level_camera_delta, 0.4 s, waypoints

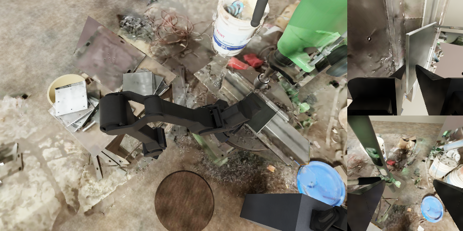R 623 466 236, 29 65 70, 92 2 -40, 86. L 256 666 256, 73 61 31, 49 -78 38, 15. Camera 738, -1 93 38, 100 1 0

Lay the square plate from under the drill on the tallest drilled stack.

R500500500500500500500 L489500483499500501494
